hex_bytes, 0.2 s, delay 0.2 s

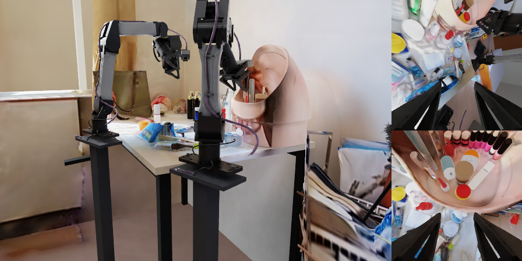R 171 84 1207, 43 84 33, 61 0 -80, 57. L -82 25 1384, 48 70 -53, 5 -62 -78, 56. Camera 305, 0 20 98, 100 0 0

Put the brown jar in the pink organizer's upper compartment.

7A17DA7A57E38108385BD8008008008008008005F4
